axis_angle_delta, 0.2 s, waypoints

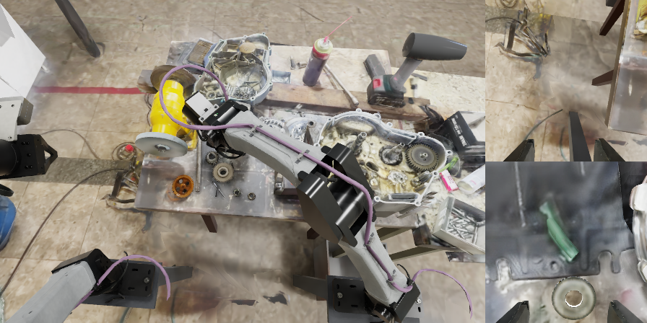R 370 51 40, 36 -7 -93, -21 -98 0, 40. L 216 394 251, 40 6 -91, 17 -99 0, 30. Camera 51 3 723, 35 2 -93, 7 -100 0

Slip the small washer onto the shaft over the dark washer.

right position: -0.2 -0.3 -2.6; rotation: -0.87 0.45 -0.20 0.9; gripper: 3.9
left position: 0.0 0.0 0.0; rotation: 0.39 -0.92 0.04 0.2; gripper: 3.1
